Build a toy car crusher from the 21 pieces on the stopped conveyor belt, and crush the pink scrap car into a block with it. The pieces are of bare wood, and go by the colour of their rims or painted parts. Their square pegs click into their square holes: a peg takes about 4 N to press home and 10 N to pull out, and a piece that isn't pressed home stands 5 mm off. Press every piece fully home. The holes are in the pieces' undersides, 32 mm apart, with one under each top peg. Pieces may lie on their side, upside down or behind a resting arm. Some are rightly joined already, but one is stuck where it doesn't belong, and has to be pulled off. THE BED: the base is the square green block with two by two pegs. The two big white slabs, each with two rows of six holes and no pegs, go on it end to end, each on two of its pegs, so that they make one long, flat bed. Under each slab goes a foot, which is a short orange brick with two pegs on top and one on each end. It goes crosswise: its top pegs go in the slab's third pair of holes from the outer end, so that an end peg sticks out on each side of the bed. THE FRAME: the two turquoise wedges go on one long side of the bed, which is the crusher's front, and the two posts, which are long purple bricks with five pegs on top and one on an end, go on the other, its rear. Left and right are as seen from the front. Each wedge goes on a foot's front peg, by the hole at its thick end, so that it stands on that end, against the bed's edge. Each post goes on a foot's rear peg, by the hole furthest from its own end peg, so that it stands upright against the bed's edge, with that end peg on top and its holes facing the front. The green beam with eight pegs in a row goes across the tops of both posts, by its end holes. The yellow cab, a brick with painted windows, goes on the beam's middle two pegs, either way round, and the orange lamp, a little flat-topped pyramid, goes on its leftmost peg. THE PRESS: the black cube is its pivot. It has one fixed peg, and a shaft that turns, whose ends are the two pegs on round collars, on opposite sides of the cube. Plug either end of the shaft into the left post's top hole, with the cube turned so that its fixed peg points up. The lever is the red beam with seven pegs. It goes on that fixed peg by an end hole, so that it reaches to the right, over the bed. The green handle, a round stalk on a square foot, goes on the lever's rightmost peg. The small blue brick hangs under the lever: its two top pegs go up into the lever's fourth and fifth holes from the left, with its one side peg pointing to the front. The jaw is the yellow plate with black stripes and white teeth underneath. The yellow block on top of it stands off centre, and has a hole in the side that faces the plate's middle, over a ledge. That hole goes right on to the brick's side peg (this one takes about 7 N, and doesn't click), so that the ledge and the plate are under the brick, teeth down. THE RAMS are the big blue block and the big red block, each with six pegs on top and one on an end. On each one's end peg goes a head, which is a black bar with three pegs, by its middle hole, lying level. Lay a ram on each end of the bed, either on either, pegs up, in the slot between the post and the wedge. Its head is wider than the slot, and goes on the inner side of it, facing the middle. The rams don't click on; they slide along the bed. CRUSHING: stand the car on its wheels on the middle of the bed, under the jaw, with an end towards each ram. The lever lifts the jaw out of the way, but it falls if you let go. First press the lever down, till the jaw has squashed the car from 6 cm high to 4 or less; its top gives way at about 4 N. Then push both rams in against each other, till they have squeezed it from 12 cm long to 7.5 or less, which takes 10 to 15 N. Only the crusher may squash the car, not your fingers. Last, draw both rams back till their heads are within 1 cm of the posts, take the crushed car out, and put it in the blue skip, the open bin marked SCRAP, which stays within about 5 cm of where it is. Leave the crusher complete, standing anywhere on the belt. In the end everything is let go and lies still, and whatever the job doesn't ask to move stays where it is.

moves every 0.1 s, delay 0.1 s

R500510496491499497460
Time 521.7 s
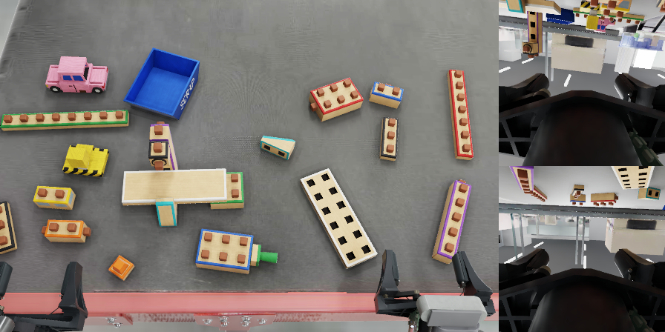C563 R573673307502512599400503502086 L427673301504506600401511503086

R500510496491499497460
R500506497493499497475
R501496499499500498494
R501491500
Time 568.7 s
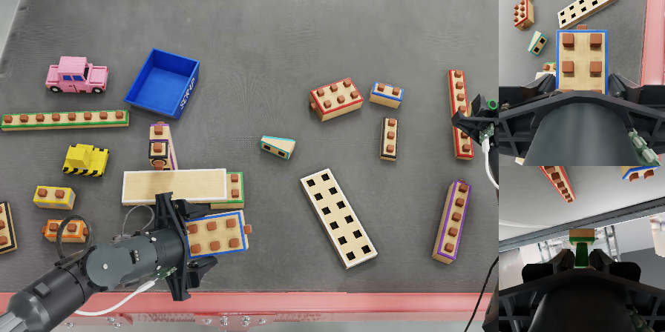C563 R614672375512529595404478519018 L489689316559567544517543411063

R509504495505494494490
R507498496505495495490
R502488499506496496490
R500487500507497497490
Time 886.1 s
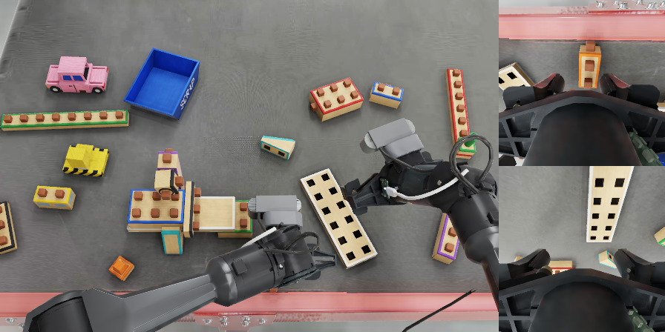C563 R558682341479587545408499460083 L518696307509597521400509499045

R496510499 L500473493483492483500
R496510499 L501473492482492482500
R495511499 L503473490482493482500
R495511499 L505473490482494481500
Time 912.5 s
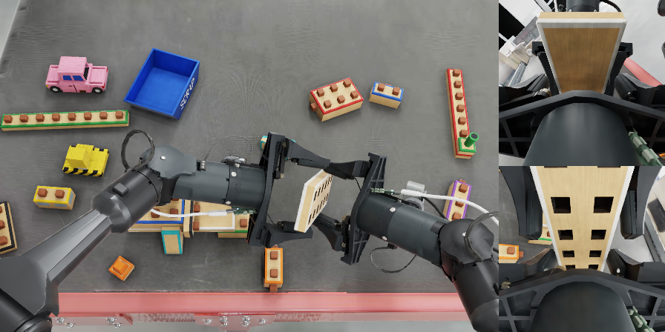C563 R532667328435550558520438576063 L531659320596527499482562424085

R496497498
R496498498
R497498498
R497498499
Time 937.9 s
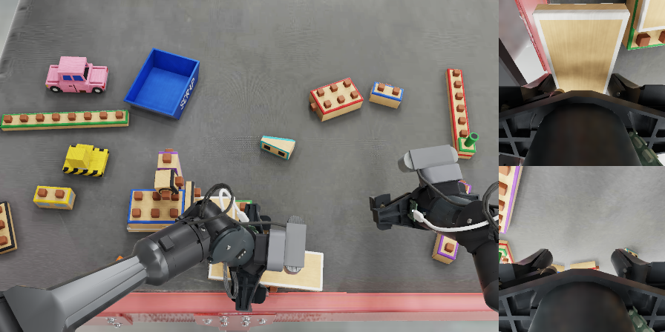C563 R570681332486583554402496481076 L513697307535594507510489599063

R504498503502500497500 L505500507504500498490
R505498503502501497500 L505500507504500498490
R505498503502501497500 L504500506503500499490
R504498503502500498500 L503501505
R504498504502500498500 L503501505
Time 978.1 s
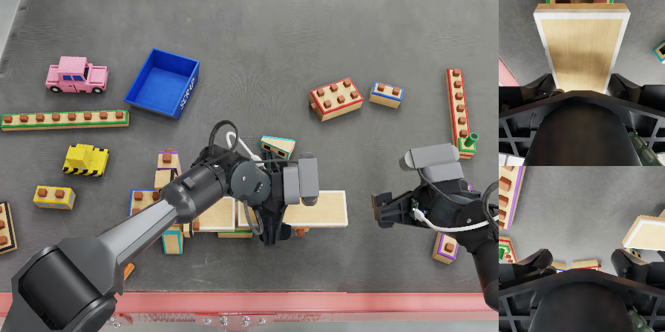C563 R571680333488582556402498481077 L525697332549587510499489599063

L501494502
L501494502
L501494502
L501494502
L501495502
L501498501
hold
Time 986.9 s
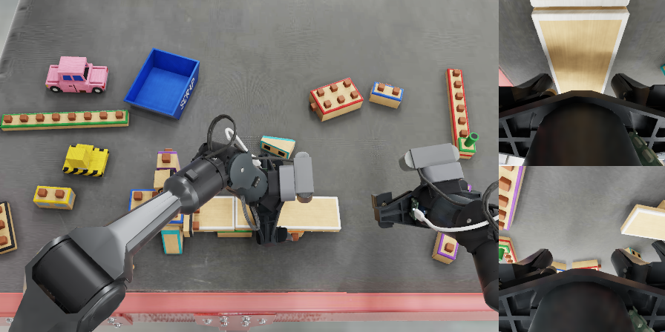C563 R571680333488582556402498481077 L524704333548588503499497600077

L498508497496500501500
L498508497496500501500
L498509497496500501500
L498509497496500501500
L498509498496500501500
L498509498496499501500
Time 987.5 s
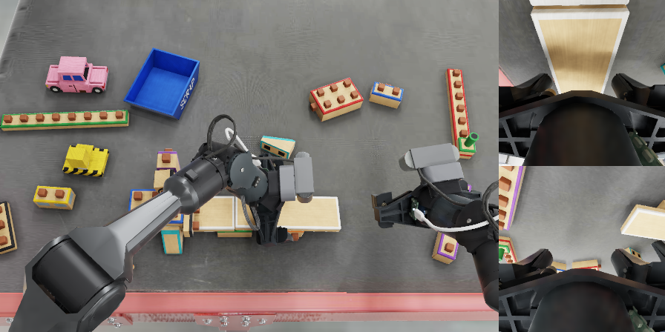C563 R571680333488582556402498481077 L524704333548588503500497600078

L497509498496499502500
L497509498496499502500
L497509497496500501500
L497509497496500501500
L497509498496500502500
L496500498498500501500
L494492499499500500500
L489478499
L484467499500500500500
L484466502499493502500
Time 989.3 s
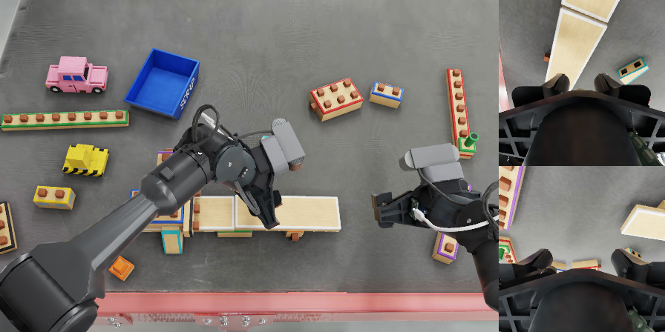C563 R571680333488582556402498481077 L514687337539590519462497592022

L485515496494490507487
L487515496495493506500
L487515496496495506500
L487516496496495507500
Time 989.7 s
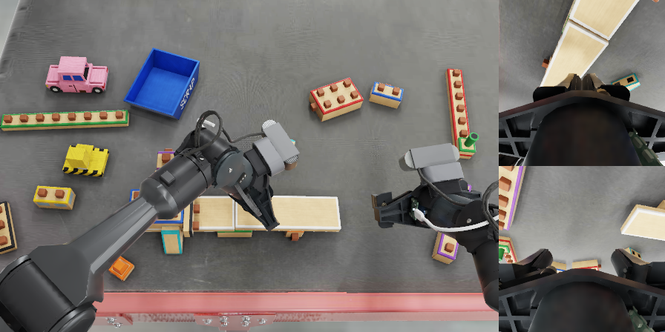C563 R571680333488582556402498481077 L511689336533592519452499587000

L488515496496496507500
L488515496496496506500
L490514496497497506500
L491512497497498505500
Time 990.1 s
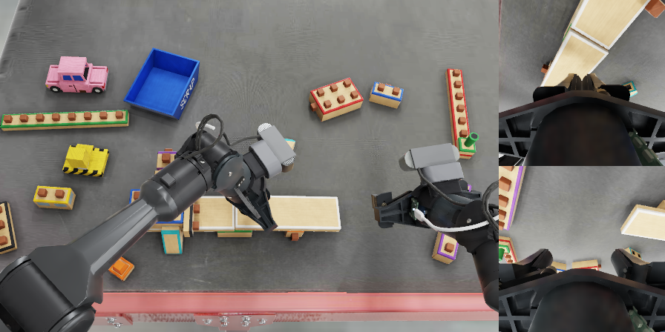C563 R571680333488582556402498481077 L509691335530593519448500585000

L493510499498499504500
L493509499498499504500
L493509499498499504500
L493509499498499504500
L493509499498499504500
L493509499498499504500
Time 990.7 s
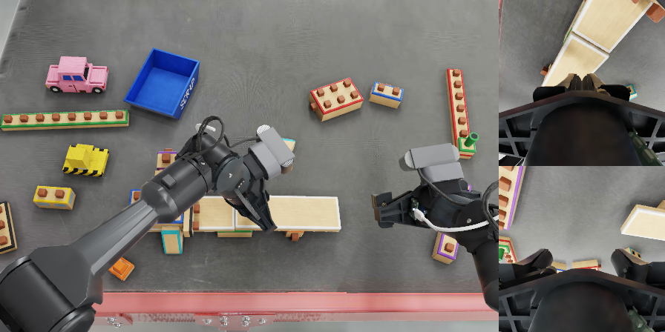C563 R571680333488582556402498481077 L509691335529594519447500585000

L494508499498500504500
L495506499499500503500
L497505500
L498505500
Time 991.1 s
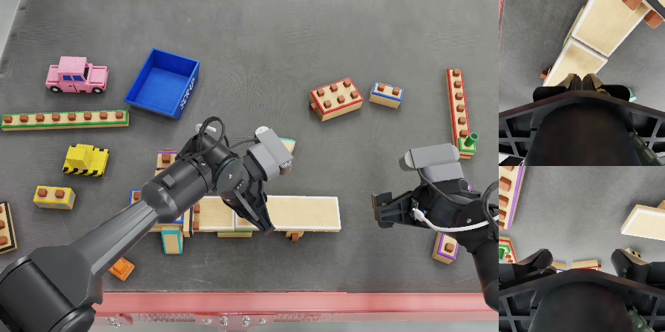C563 R571680333488582556402498481077 L507692334527595518447499585000

L499504500
L499504500
L499504500
L499504500
L499503500
L500503500
L500503501
L500503501
L500502501
L500503500
L500503500
L500503501
L500503501
L500503501
L500507501
L499512501
L499516502
L500518503499500501500
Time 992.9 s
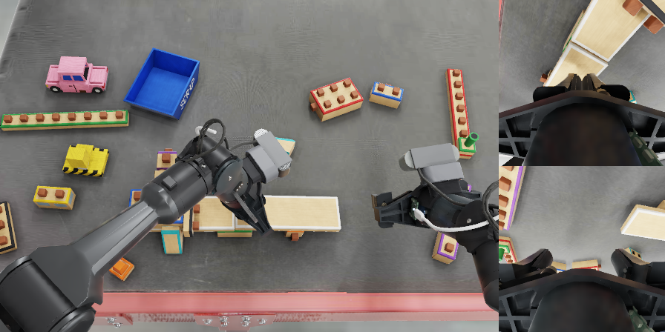C563 R571680333488582556402498481077 L506695334526595517447499585000

L501516503
L501514503
L497517500498501502500
L494522497496501504500
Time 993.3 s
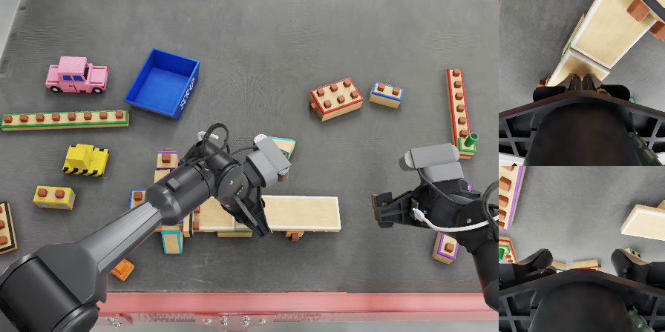C563 R571680333488582556402498481077 L506698334525595516447500585000

L489528493494501507500
L485536489491501510500
L481543486489501512500
L477549482487502515500
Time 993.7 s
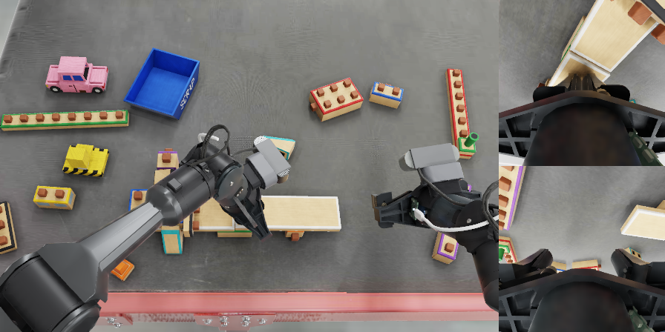C563 R571680333488582556402498481077 L506699333525596516447500585000

L475550481487502515500
L475549481487501515500
L500500500500500500500
L500500500500500500500
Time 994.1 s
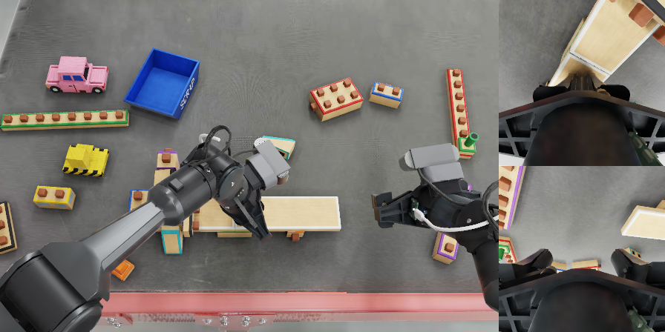C563 R571680333488582556402498481077 L506700333524596515447500585000

L499507499
L498506498
L498498498
L497490498
L501480504500498500500
L506471511502496498500
L511473523505492496500
L513480532507488495500
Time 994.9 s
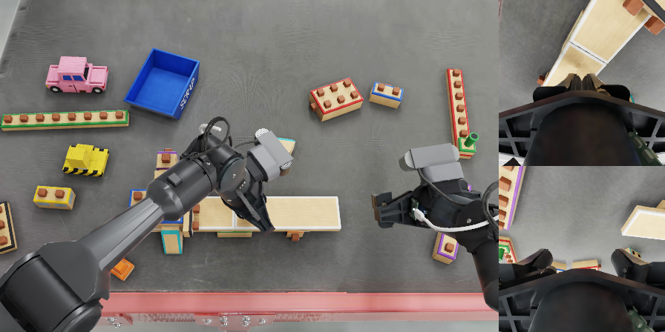C563 R571680333488582556402498481077 L508692336525595518444499583000

L511490531506488496500
L511494535506486496500
L513493540507484494500
L510493534507487495500
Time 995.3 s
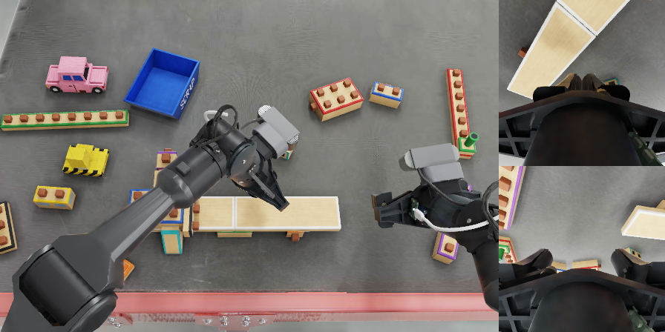C563 R571680333488582556402498481077 L511690345525593526434497575000

L510493537508486494540
L512492540509486493540
L511491534508488493540
L509492532507489493540
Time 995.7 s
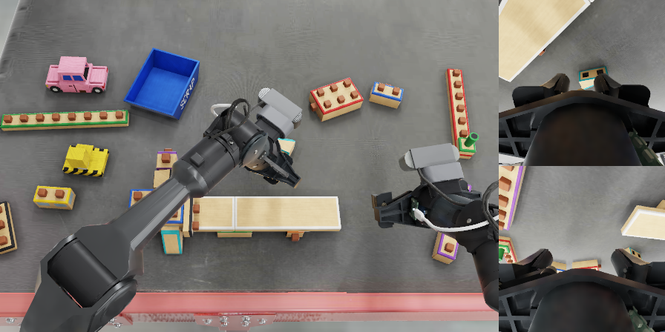C563 R571680333488582556402498481077 L515691356524590536422496562045

L508492530507489493540
L508491530508490493525
L506490527508491494509
L504491523507493495500
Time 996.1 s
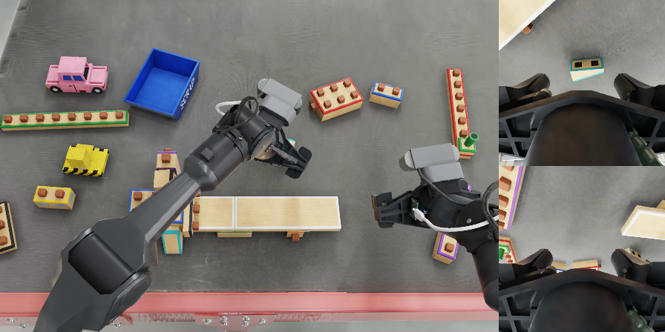C563 R571680333488582556402498481077 L517693363524588542415498553085

L503491519506495496500
L502491517506496496500
L502491516506496497500
L502490517506496497500
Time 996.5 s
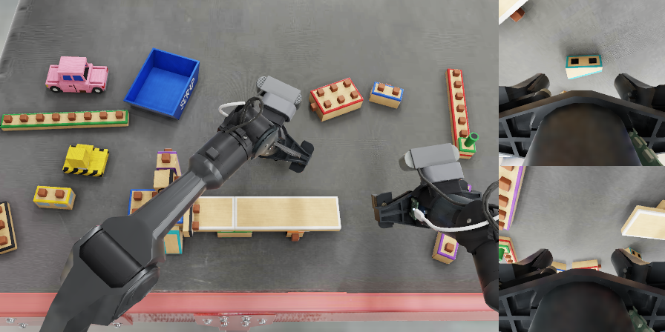C563 R571680333488582556402498481077 L517695366523587543413499549085

L502490517506496497500
L501489514506497497500
L499487511506498498500
L499485510506499498500
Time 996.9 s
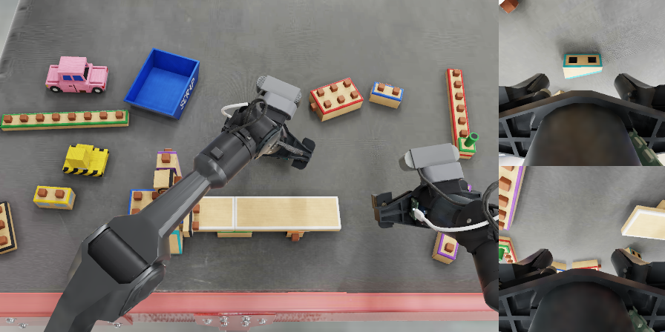C563 R571680333488582556402498481077 L518697368522587545411499545085

L499484509506500498500
L500485509505500498500
L499485509505500498500
L499485508505500498500
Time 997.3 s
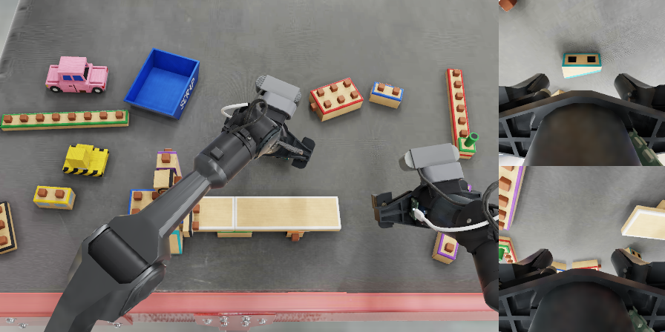C563 R571680333488582556402498481077 L518697368522586545411499545085

L499484508505500498500
L500484508505500498500
L499484508505500498500
L499485508505500498500
L499485507505500498500
L499485507505500498500
L499485507505500498500
L500484508505500498500
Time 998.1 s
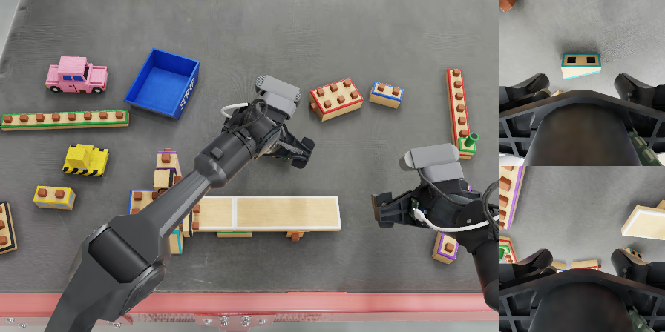C563 R571680333488582556402498481077 L518697368522587545411499545085

L500483508506500498500
L500484507505500498500
L500484507505500498500
L500485506504500498500
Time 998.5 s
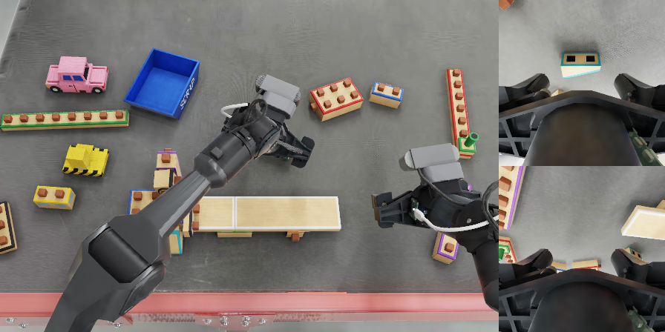C563 R571680333488582556402498481077 L518697369522586546411499545085

L500485506504500498500
L500487506504500498500
L500490505503501498500
L502499507503501498500
L504506509504502498500
L504506509503502499500
L505508509503502499500
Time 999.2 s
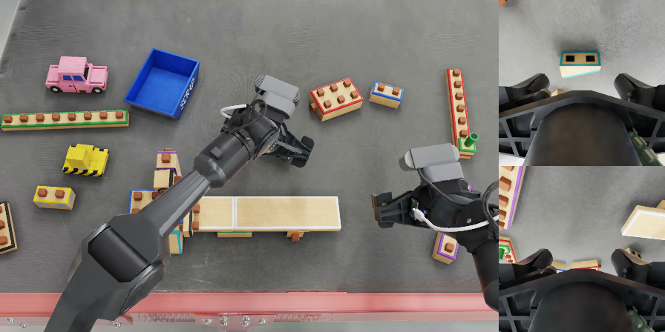C563 R571680333488582556402498481077 L518699370523586547411499545085

L504506509503501499500
L505502510503501498500
L504497509503501498500
L504496509504501498500
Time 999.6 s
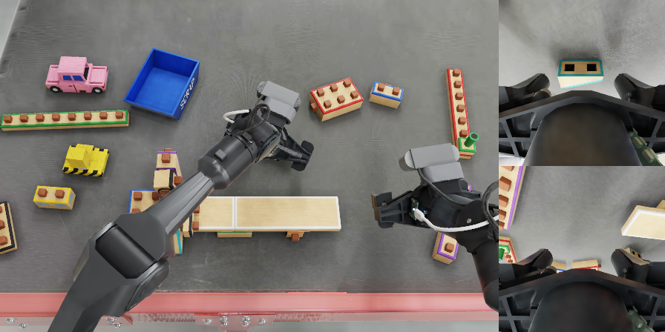C563 R571680333488582556402498481077 L519704371522586546411499545085

L504494509504501498500
L505495510504501498500
L504494509504501498500
L503493508504501498500
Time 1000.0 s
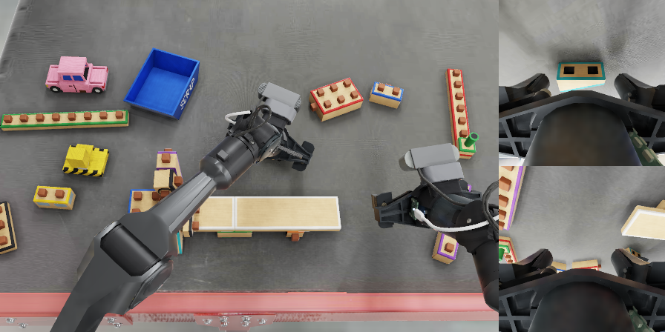C563 R571680333488582556402498481077 L519707372522586546411499545085

L503492509504501498500
L503491508504501498500
L502490507504501498500
L502489506503501498500
